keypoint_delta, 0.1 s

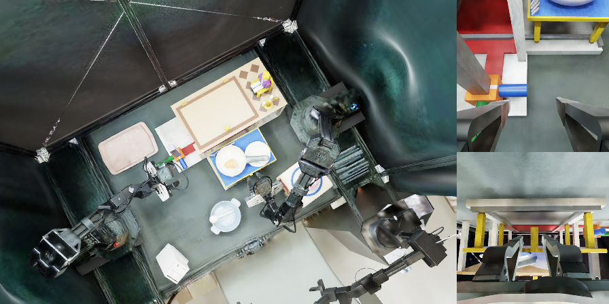R 100 1385 96, -42 47 78, -88 0 -48, 27. L -198 1359 102, 62 70 35, 49 -1 -87, 48. Camera 1459, 0 99 14, 100 0 0

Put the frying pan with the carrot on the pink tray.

R508492486502499502494499497 L530489495505497492506495503
